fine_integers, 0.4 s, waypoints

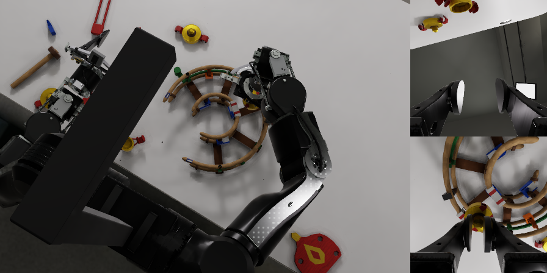R 368 -32 120, 1 1 -100, -18 98 0, 16. L 308 301 162, 99 5 -14, -2 97 24, 49. Camera 38 -107 1193, 18 11 -98, 53 -85 0
36837,-3186,11966,-2873,31169,74,1571,30780,30074,16213,1642,17084,2187,4863

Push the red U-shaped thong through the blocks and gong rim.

36424,-3022,10411,-2951,31331,-165,0,31726,37328,13444,-1570,20462,2122,4916
